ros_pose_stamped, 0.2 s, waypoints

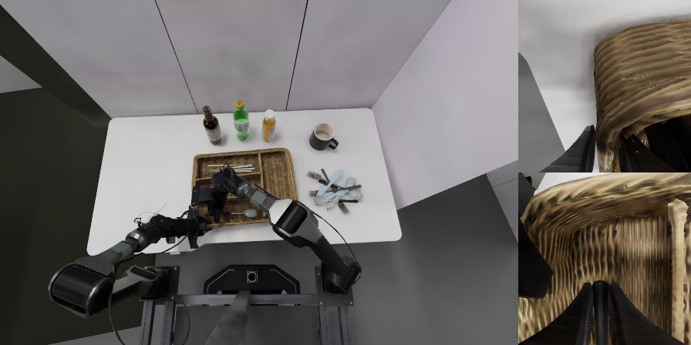R 229 124 56, -30 31 -90, 95 6 -29, 11. L 175 140 68, 15 -52 -84, 99 7 13, 17. Camera 29 -39 1012, 35 -1 -94, -2 -100 1
right_pose: {position: {x: 0.2286, y: 0.1238, z: 0.0556}, orientation: {x: -0.687, y: -0.693, z: -0.005, w: 0.218}}
right_gripper: {position: 0.0109}
left_pose: {position: {x: 0.1752, y: 0.1396, z: 0.0676}, orientation: {x: 0.668, y: 0.687, z: -0.142, w: 0.246}}
left_gripper: {position: 0.0169}

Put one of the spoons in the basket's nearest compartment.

right_pose: {position: {x: 0.2284, y: 0.1239, z: 0.0564}, orientation: {x: -0.687, y: -0.693, z: -0.004, w: 0.218}}
right_gripper: {position: 0.0000}
left_pose: {position: {x: 0.1749, y: 0.1393, z: 0.0678}, orientation: {x: 0.668, y: 0.686, z: -0.144, w: 0.249}}
left_gripper: {position: 0.0082}
